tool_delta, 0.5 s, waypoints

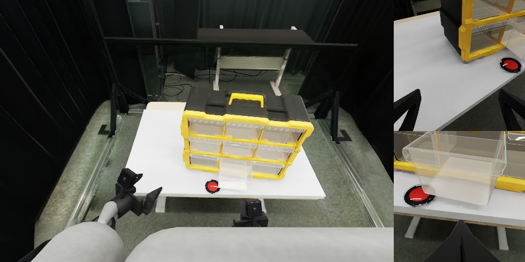R 154 648 279, -10 32 94, 99 -1 11, 0. L -154 578 320, 54 32 78, 82 0 -57, 84. Camera 704, 0 72 70, 100 0 0

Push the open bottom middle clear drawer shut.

R504482509503506501500 L509503508492506502501
